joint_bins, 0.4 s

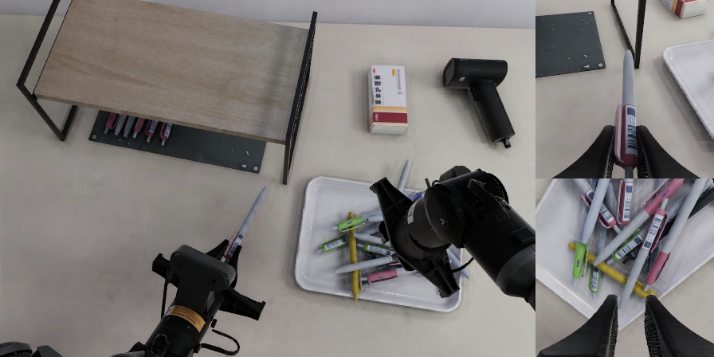R joints 24 95 -62 3 56 78, 285 -167 136, 11 10 -99, -82 -56 -15, 19. L joints -60 108 -24 -42 -51 7, 275 66 86, 81 -33 -49, -38 -93 -1, 14. Camera 81 0 877, 37 2 -93, 5 -100 0

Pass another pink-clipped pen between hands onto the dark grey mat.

122 135 139 123 120 160 51 212 163 115 195 106 109 0
